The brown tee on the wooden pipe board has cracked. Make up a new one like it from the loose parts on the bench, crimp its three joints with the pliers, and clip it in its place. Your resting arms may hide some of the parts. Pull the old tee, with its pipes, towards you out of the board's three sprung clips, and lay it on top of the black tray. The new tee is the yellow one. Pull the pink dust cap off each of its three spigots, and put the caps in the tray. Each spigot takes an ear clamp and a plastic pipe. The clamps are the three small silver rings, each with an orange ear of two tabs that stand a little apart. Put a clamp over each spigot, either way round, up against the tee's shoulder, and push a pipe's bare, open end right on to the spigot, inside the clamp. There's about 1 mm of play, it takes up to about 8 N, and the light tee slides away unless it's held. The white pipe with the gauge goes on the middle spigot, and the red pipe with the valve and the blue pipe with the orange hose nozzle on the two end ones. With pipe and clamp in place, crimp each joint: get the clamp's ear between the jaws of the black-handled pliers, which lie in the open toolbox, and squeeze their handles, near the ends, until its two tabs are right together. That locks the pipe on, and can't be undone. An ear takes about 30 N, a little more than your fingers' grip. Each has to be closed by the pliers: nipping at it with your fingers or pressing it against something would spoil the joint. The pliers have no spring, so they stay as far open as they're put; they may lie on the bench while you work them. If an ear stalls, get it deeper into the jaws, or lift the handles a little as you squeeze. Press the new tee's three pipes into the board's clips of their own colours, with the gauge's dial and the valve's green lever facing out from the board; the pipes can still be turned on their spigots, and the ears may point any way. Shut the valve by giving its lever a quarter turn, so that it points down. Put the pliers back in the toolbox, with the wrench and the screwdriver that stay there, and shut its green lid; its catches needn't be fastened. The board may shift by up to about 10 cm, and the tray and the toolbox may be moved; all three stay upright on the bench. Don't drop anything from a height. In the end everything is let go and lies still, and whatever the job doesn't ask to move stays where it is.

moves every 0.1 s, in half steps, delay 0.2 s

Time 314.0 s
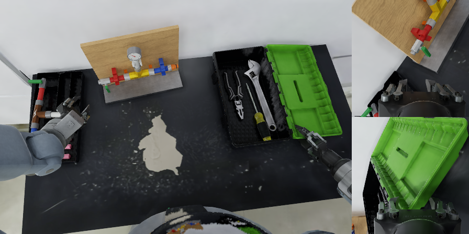C570 R605722319463553577542583463063e640618198 L422704339501568573564555447040e398567265

R503464514520482473500
R503458514520482471500
R499456512520484471500
R495454510520484471500
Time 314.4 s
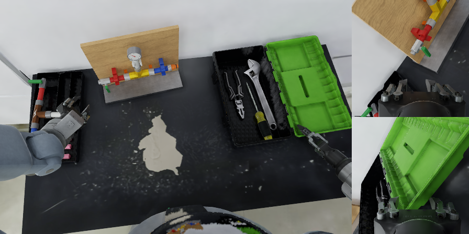C570 R607718320465552578565573481064e639616196 L422704339501568573564555447040e398567265

R492452507520482471500
R488450505518482471500
R486452503518482471500
R482452503518482471500
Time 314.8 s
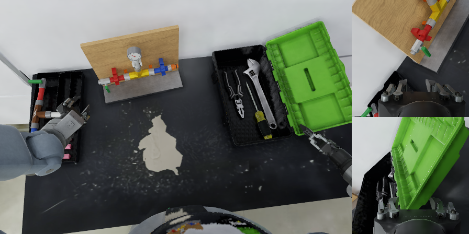C570 R608712319467551580582558497064e638613193 L422704339501568573564555447040e398567265

R480454501518482471500
R476456499518482471500
R476460497518484471500
R476466497516484471500e482504469
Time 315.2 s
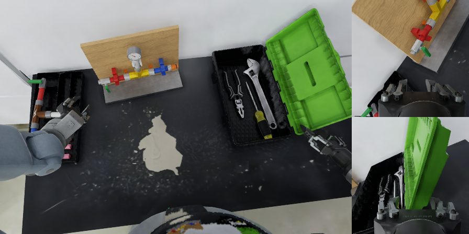C570 R605704319468549581592537513064e635609188 L422704339501568573564555447040e398567265

R476470495514484471500e480510467
R474470498516484471500
R472472500516484471500
R468476500514484471500
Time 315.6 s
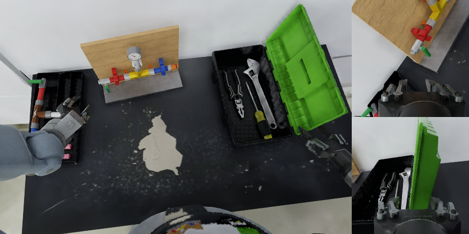C570 R602699317470548583595513527063e632609183 L422704339501568573564555447040e398567265

R468478498514486469500e487508479
R466482498514486469500e485514477
R466484500514486471500
R464488500512486471500
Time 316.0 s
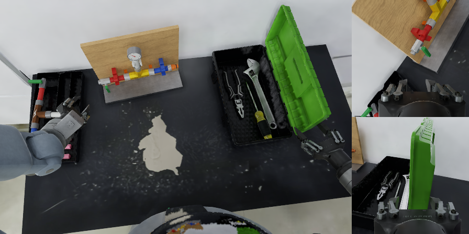C570 R598696317473547584593490536063e631608181 L422704339501568573564555447040e398567265

R464492500512486469500
R462498496510486469500e498510498
R458500495510486469500e500512498
R458500493510488471500
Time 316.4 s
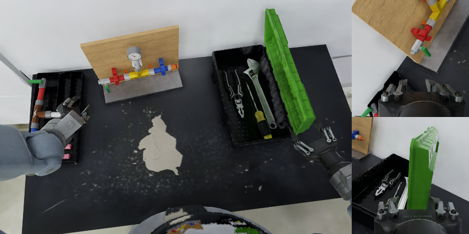C570 R593694317476545586583465542063e630609180 L422704339501568573564555447040e398567265

R456504491510486471500
R456506493510482471500
R454510491510480471500
R458514491510480471500
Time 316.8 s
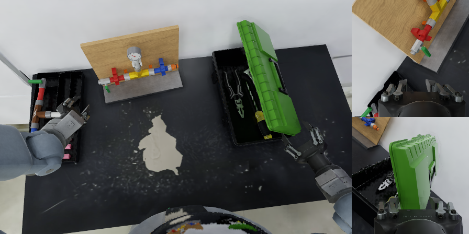C570 R585695316478544587565441547063e632610182 L422704339501568573564555447040e398567265

R458516491508480472500e516510527
R462520494508480470500e516512529
R464518496510482471500
R464520494512480473500
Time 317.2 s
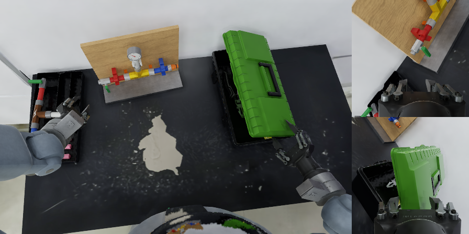C570 R578698314476544586546427550063e635611187 L422704339501568573564555447040e398567265

R466524494512480473500
R477524489510482473500
R481520483507484476500
R489510481505490484500
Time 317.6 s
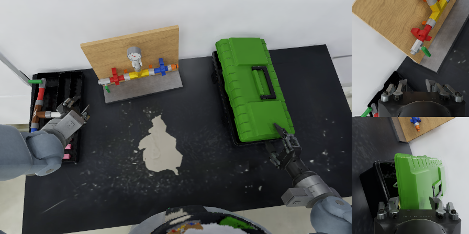C570 R572702313474542587522415548063e639612195 L422704339501568573564555447040e398567265

R495506480503494490500
R499496482
R503496480
R508462466
